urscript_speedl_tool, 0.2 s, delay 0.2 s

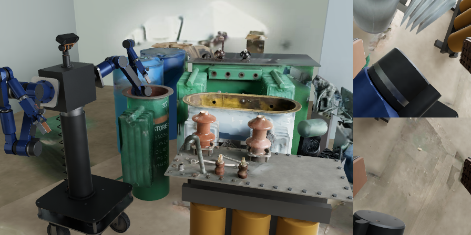R -605 610 1464, 54 82 -20, 12 -31 -94, 75. L -197 614 2419, 51 84 -21, 13 -31 -94, 75. Base. Head 0 28. Camera 844, 0 34 94, 100 0 0

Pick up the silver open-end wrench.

speedl(in_tool([0.000, 0.002, 0.000, 0.00, 0.00, 0.00]), a=5) # right
rq_move(0) # right
speedl(in_tool([0.000, 0.000, 0.000, 0.00, 0.00, 0.00]), a=5) # left
rq_move(0) # left
set_base([0.050, -0.009, -0.03])
set_head([0.00, 0.00])
